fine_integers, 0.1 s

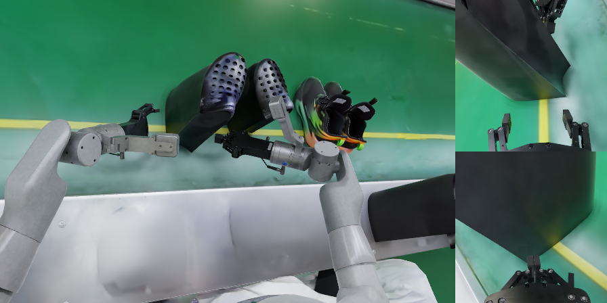R 463 -323 50, 41 73 -55, 69 -64 -33, 0. L 490 -157 44, 34 -81 -47, -87 -9 -48, 70. Camera 157 203 926, 26 -51 -82, -16 -86 49
46270,-32321,5019,-21935,-7349,-9294,0,48952,-15747,4350,15750,-18918,14106,7040

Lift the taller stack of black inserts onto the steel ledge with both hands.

46270,-32313,5019,-21940,-7354,-9291,0,48781,-15033,2859,15894,-18973,13790,7040
